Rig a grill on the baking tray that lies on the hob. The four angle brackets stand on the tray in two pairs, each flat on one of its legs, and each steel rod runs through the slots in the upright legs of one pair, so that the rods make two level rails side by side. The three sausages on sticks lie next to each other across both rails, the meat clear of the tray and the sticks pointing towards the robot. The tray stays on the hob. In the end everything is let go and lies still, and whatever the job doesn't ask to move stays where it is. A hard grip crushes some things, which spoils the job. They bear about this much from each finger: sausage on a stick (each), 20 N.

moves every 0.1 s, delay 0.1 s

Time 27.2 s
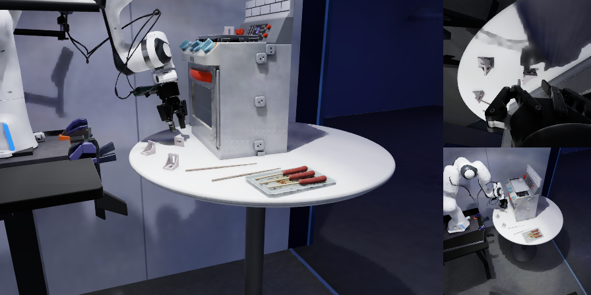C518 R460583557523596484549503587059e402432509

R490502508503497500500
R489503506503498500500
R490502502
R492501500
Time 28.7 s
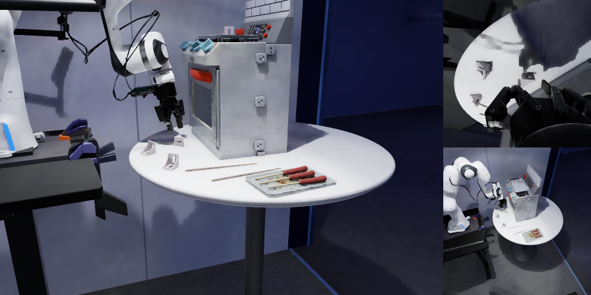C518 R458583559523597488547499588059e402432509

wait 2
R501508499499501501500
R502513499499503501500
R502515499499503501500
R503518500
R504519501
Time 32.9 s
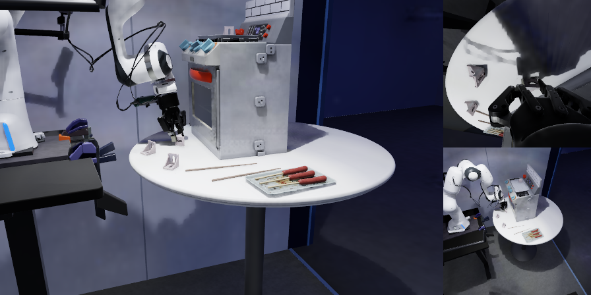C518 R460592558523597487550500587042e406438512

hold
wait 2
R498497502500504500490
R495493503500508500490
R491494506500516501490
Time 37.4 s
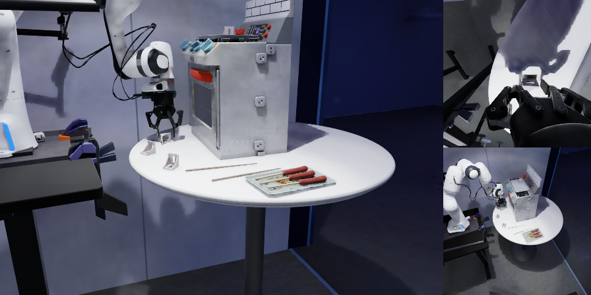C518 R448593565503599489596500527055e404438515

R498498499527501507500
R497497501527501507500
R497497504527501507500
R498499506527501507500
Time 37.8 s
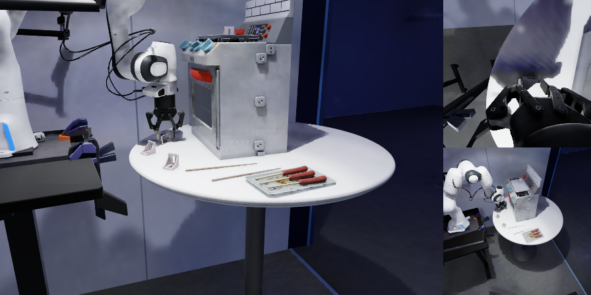C518 R447592563496599510596501528055e410438503

R499501508528502507500
R500502510529502507500
R502501513530503507500
R504500515531503507500
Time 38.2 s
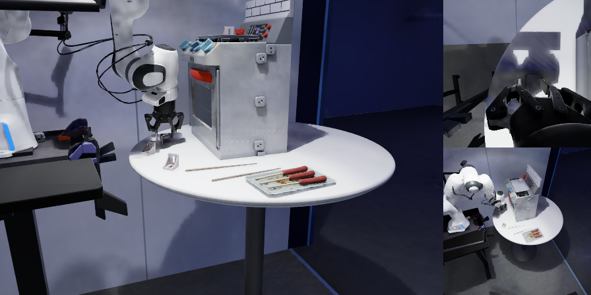C518 R446592561488593533596502529055e420445481

R505498517531504506500
R507497518532504506500e515574409
R509495518532504506500
R510494518525504504500
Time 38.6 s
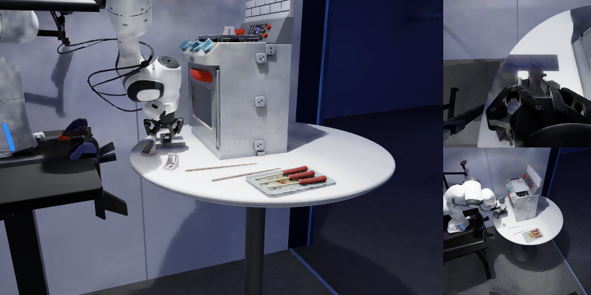C518 R444594561481582554595502530055e425458459

R512493517518504503500
R513493516511504501500
R514492515506503500500
R514492512504502500500
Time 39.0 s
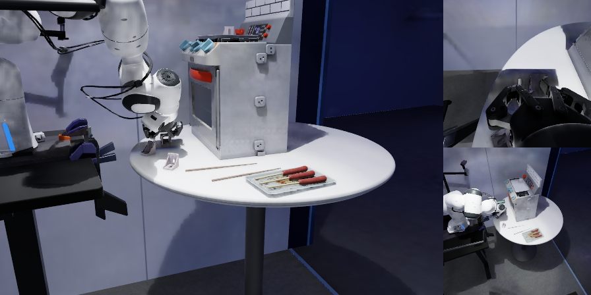C518 R443594563480574564596501529055e425469448

R515492510503502499500
R513495506502503500500
R508498503
R503500500
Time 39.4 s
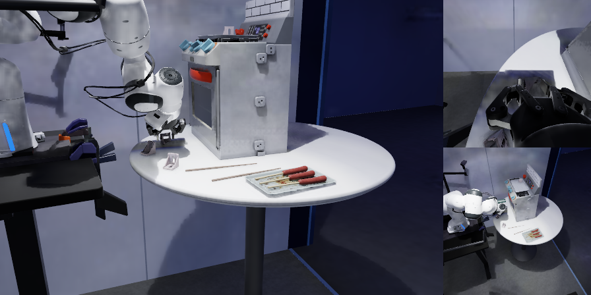C518 R446592566481572566596499528055e426470448

hold
hold
R498499499
R498499499
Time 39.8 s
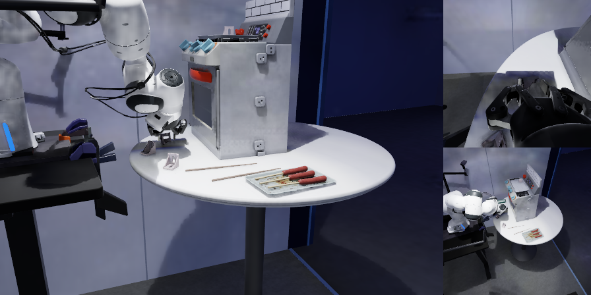C518 R447592566482572567597500526055e426471447

R498499499
R498499499
hold
hold
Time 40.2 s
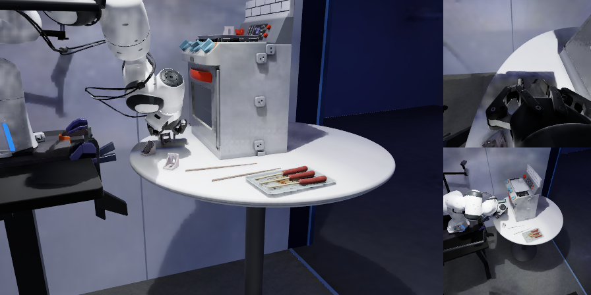C518 R447592566482572567597500526055e426472447

hold
hold
hold
hold
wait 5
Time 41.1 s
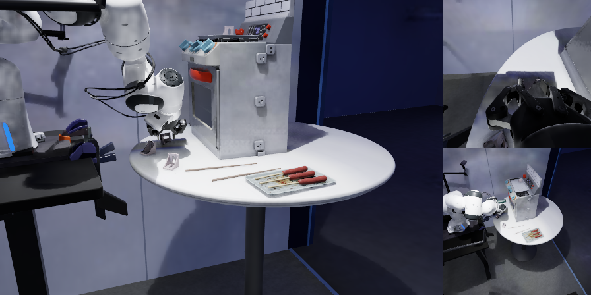C518 R447592566481572567597500526055e426471447

R500500502
R500500505
R500500505
R501500505
R501501505
R501501505
R501501505
R501501505
R501501504
R502501503
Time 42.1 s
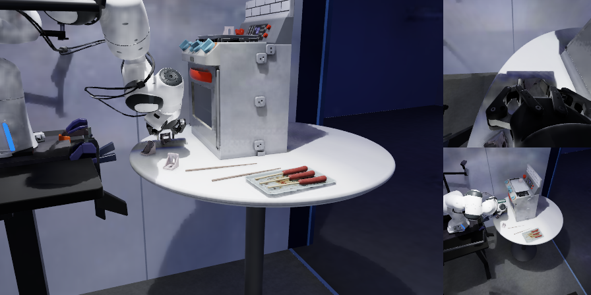C518 R446592567481572567596501527055e426471447

R504501502500500499477
R504501501500500499477
R504502500500501499480
R503502500500501500490
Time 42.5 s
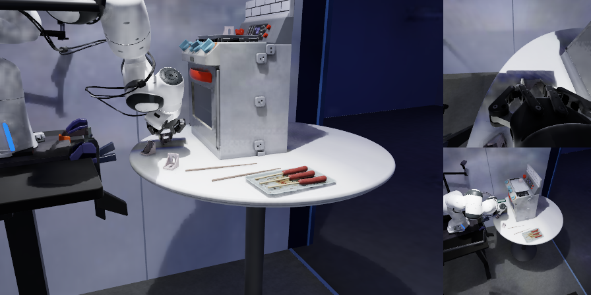C518 R446591567481572567596500527041e426471448

R502502499500500500490
R501502500500500500490
R500502500
R499502500
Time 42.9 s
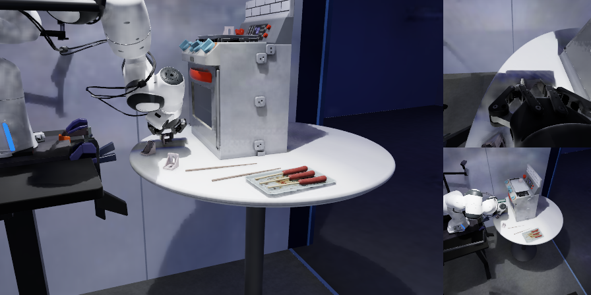C518 R447591567482572567596500527041e426470449

R499502500
R499502500
R499502500
R499502500
R499502500
R499502500
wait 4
R497485505500498496490
R495469510500497492490
R489456525499493485490
R483447536498490478490
R478445543496488474490
R475446546494487472490
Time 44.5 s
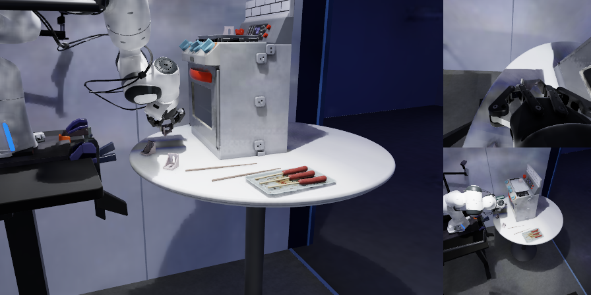C518 R445581578489573567593484533041e426462458

R476447546493487472490
R480447544492488472490
R485447541491489472490
R489446539490490473490
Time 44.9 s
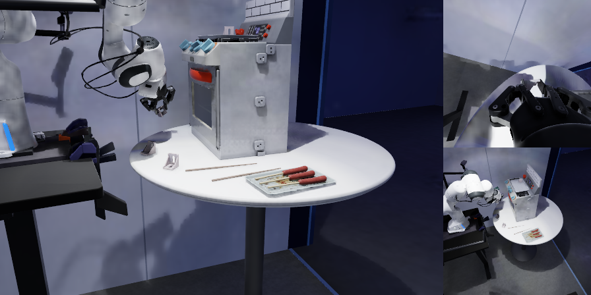C518 R437568596499577564580462546041e419445481

R492442537490490473490
R496438536490490473490
R502433534490490473490
R506431532489490474490
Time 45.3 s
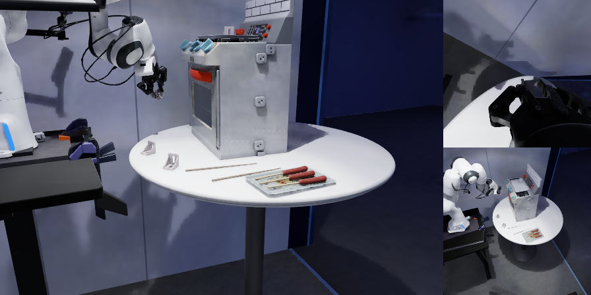C518 R434552611512579560561446558041e400429500

R511429526487490475490
R515428520486490476490
R521427511486489477490
R526429502485489478490
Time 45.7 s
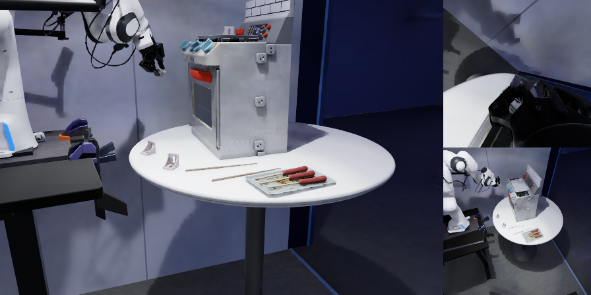C518 R435532621525579556542439568041e381419507

R536435489483489479490
R543441480482490479490
R549447470481490480490
R551451464479489480490
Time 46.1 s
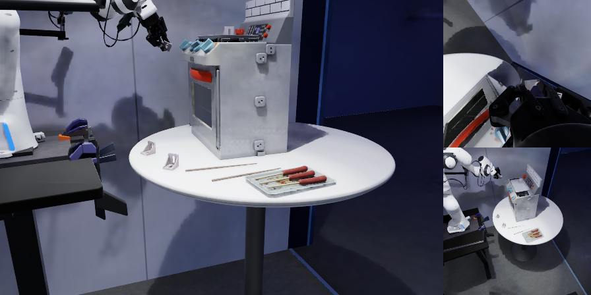C518 R445505622539578550517441579041e369414500

R554457456478488480490
R557461451478488480490
R553473450479490483490
R548482452480492486490
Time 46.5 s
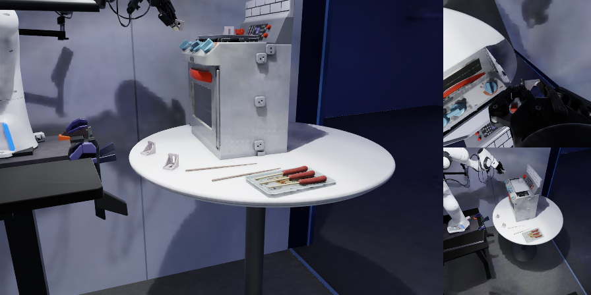C518 R460488613550575543497452588041e365412495

R543490455481493488490
R533497464484494491490
R533500463484494492490
R534502460484494492490
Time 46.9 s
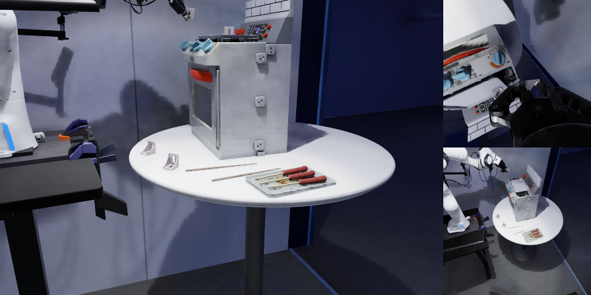C518 R469481605556574538487462592041e364411492

R538501455482494491490
R534504459484496492490
R534508458484496492490
R534513457483495492490
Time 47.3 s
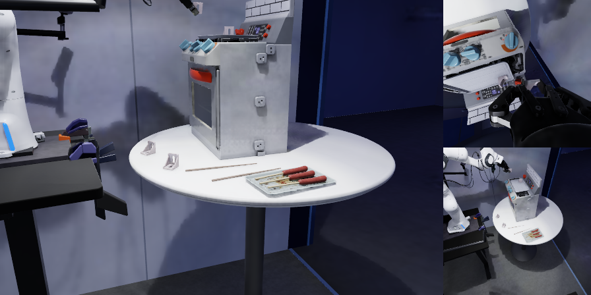C518 R478478596561572534480472594041e364411491

R537516453482495492490
R532517460485496494490
R528528464485495494490
R524537469485495494490
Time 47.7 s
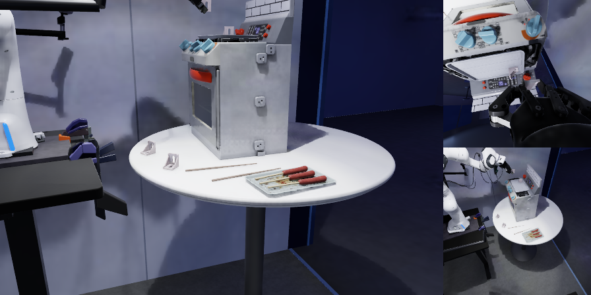C518 R487478587565570528475485596041e365411490

R520540474487495495490
R516544480490496496490
R511543485492497498490
R508540488494498499490
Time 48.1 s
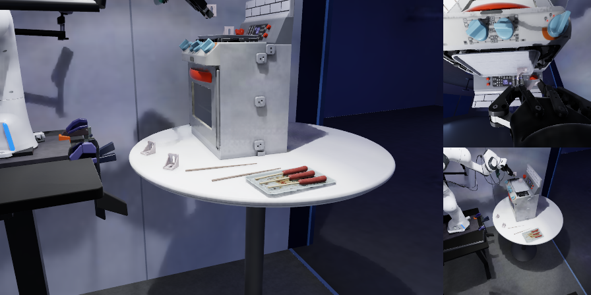C518 R491485582569569524471496596041e368411491

R506536490496499500490
R505532490497499500490
R504530490
R504529490
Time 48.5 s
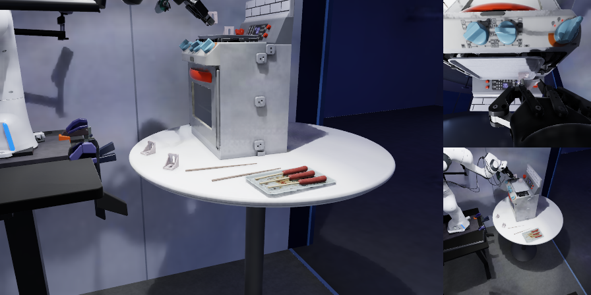C518 R491490582569568523470498595041e370412492

R504529489
R504527490
R504526489
R503525490
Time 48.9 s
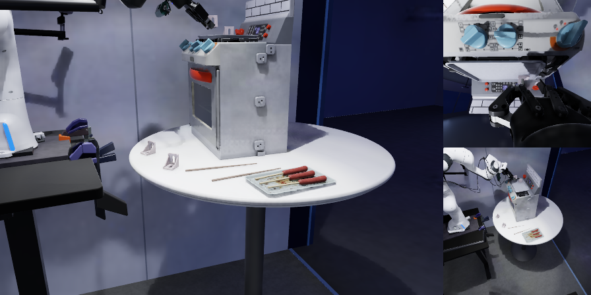C518 R491493582569568523470498595041e371412493

R503523490
R503521490
R503520489
R503519489
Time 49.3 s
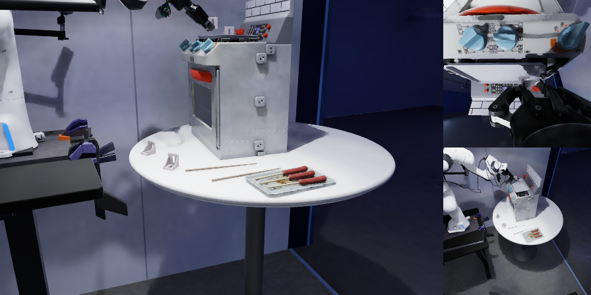C518 R491494583569568523470498595041e372413493

R503519489
R503519489
R503517491
R501511495
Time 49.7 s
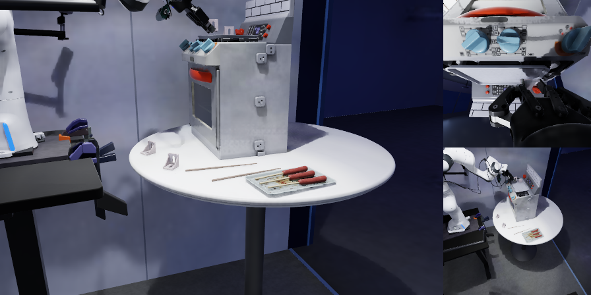C518 R492497580569569522470499595041e373413493

R500505499
hold
R499497502500500500514
R500497501500500500513
